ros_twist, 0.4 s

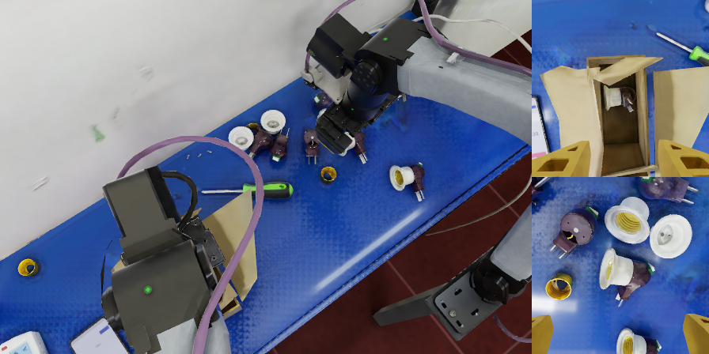R 352 -189 118, 13 -10 -99, 18 -98 12, 82. L 305 172 224, 38 -6 -92, -11 -99 2, 39. Camera 129 149 816, 30 -21 -93, -58 -82 0

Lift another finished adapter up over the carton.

right_twist: {linear: {x: -0.030, y: -0.068, z: -0.077}, angular: {x: 0.25, y: -0.18, z: -0.52}}
right_gripper: {position: 0.082}
left_twist: {linear: {x: -0.009, y: -0.006, z: -0.001}, angular: {x: 0.01, y: 0.01, z: -0.02}}
left_gripper: {position: 0.038}
